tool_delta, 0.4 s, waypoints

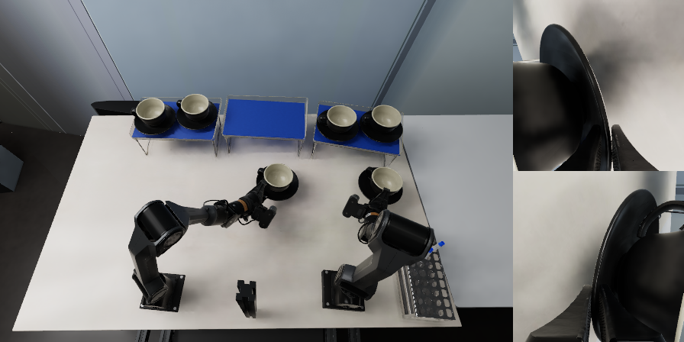R 418 913 408, 37 61 70, 27 -80 54, 6. L 28 919 436, 53 62 58, -42 79 -45, 6. Camera 986, 0 86 50, 100 0 0

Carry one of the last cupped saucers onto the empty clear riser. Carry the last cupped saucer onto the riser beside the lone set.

R499513500495500501494 L501481497507500500494
